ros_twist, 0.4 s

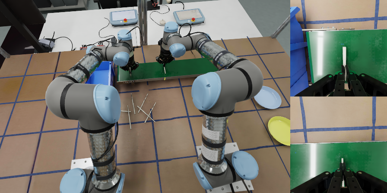R 699 -137 98, 0 0 -100, -1 -100 0, 4. L 662 112 101, 0 0 -100, 0 -100 0, 6. Camera 9 54 946, 46 -3 -89, -10 -100 -2

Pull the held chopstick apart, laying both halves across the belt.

right_twist: {linear: {x: -0.001, y: -0.001, z: -0.004}, angular: {x: 0.00, y: 0.00, z: 0.00}}
right_gripper: {position: 0.000}
left_twist: {linear: {x: 0.000, y: 0.001, z: -0.005}, angular: {x: 0.00, y: 0.00, z: 0.00}}
left_gripper: {position: 0.000}
